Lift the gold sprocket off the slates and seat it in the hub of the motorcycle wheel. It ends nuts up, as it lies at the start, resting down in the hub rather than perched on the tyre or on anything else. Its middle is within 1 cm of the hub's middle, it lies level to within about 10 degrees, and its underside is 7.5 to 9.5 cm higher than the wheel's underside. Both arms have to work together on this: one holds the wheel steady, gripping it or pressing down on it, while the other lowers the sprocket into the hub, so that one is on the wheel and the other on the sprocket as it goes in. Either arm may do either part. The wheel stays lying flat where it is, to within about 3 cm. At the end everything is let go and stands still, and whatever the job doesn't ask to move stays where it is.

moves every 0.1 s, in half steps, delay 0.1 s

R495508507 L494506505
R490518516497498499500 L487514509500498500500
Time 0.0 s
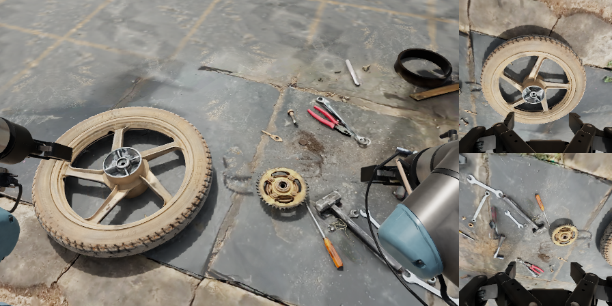C551 R581641343505587550401500511087 L402645363504588548401499512087

R476540537496496500500 L468530521500496500487
R463562555491494500500 L452546533500492500487
R444592580489492501492 L426568549500490500475
R430616601487490500492 L407586563499488498475
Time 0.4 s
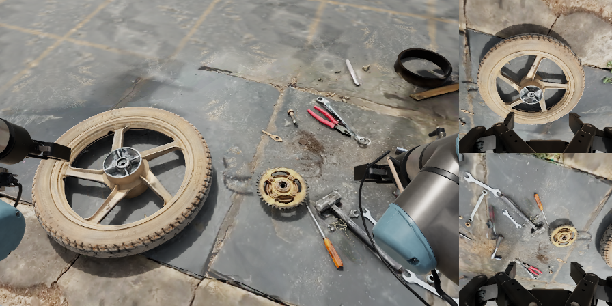C551 R579645346505588548400500510087 L399648365504588548401499510084

R417636619487490500489 L388606575499486498468
R409652629484488499489 L375618581499486498474
R404662634484488499492 L368630585499484498465
R403668635482488500492 L365636587500484500471
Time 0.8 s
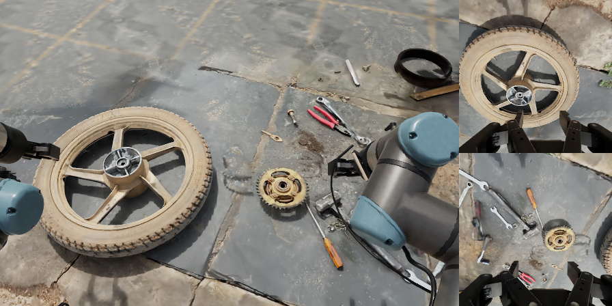C551 R570660360503590543400500505078 L387660374501588548400499504058

R404674632482486500490 L365642587500482500462
R406678629482486500491 L366646586500480500468
R410684622479486499491 L369652582499480498460
R412690619479486499492 L373656581497478499467
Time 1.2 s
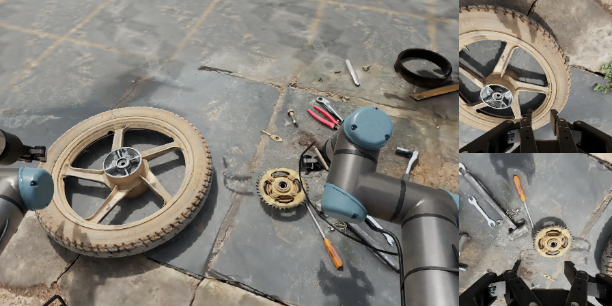C551 R559680376500593536400501500069 L371676385498588548400499497028

R419692611482486500500 L382658573497480499476
R423694604484488499500 L392660566497482499484
R436680586487490500500 L411646554500486500493
R447664572488490499500 L426634544500488500500
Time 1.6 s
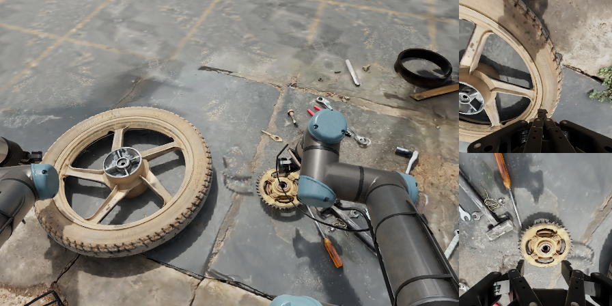C551 R549703390498596529400500494063 L357695394494588547401500489000

R462630553491494500500 L447606532500492500500
R473602539494494501500 L462582522500494500500
R481566525 L476554514
R489540514 L486532507
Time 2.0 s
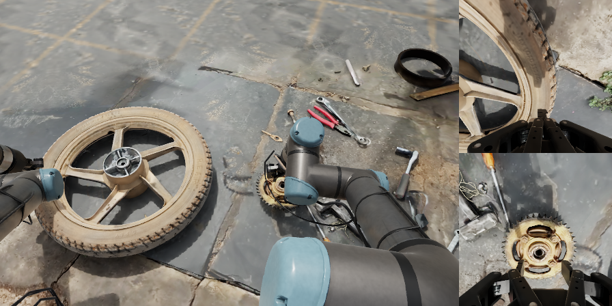C551 R544720397498597525400500491063 L350708399493588546401500485000

R493522508 L493518504
R496510505 L496510502
R497504504 L498506501
hold
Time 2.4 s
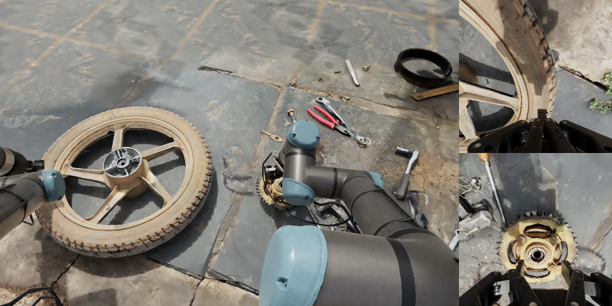C551 R543723398497597524401500490063 L349711399492588546401500484000

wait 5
R502504499 L500502500
R504510500 L499506503
R507524501 L500518504
R510538502 L500528504
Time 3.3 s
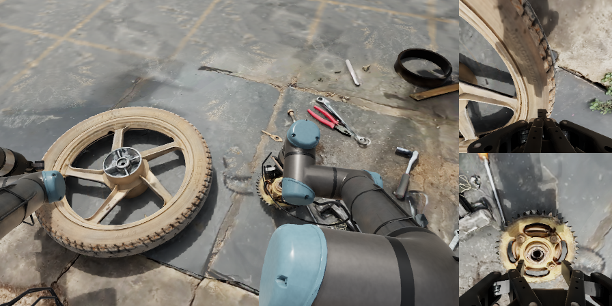C551 R543724399497597524401500490063 L348712400492588546401500484000

R510550502 L500536504
R509556500 L500542504
R506550499 L500538504
R504544500 L500532504
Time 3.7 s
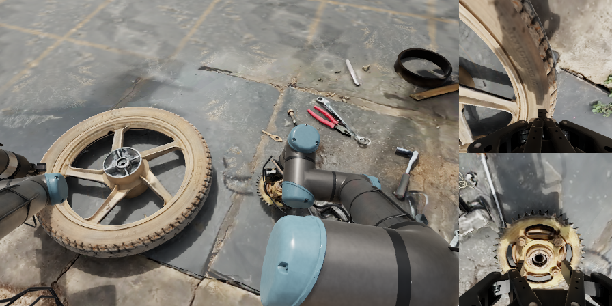C551 R544729399497597524401500490063 L348716400492588546401500484000

R504530498 L501522502
R502520499 L501514502
R502512499499500498493 L502510499
R501508497499500498493 L502506499
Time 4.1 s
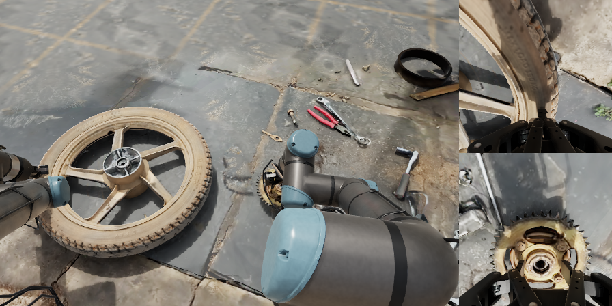C551 R544733399497597524401500490063 L348719400492588546401500484000

R501504497499500498460 L502506499
R501502497499500498460 L502504499
R501502497500500500460 L502504499
R501502497500500500460
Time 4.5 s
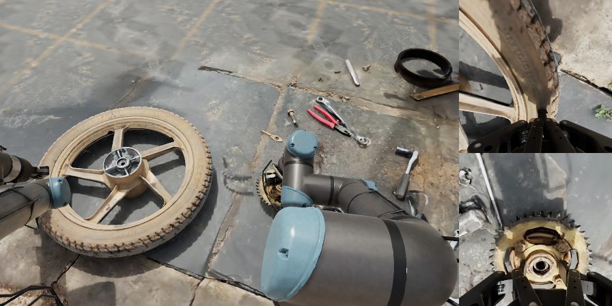C551 R544733399498597524401500489049 L348720400492588546401500484000

R499502498500500500460
R499502498500500500460
R499502498500500500460
R497490499
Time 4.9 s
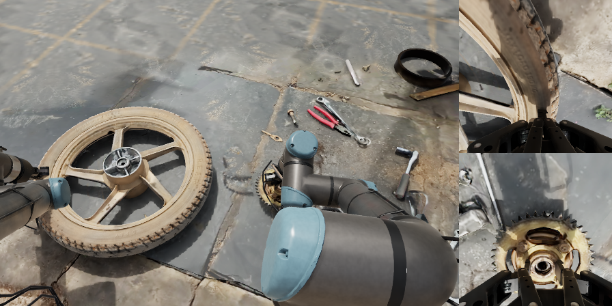C551 R544733399498597524401501489042 L348720400492588546401500484000

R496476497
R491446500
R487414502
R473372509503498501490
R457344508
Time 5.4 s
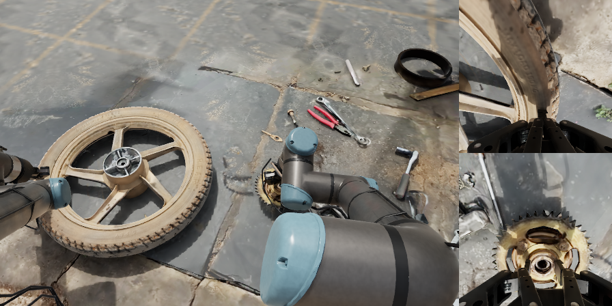C551 R543729399498597524401500489040 L349720400492588546401500484000

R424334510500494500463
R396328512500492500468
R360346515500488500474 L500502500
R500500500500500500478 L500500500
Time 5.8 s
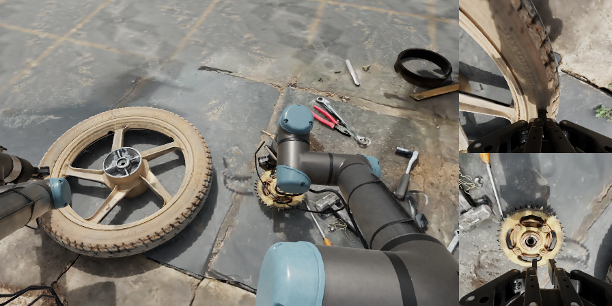C551 R535710400497597524401500487015 L349720400492588546401500484000

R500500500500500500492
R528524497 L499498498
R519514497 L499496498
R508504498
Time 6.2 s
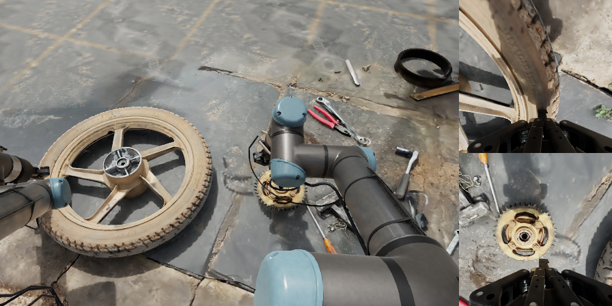C551 R533708400497597524401501486000 L349720400492588546401500484000

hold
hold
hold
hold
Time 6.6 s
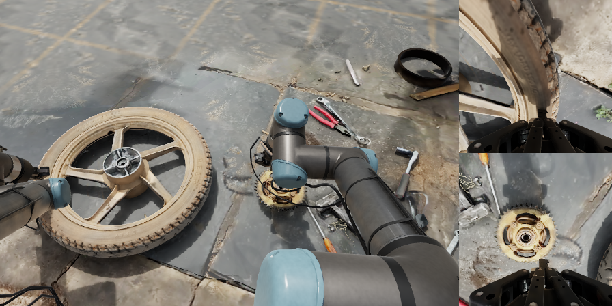C551 R534708400497597524401500487000 L349720400492588546401500484000

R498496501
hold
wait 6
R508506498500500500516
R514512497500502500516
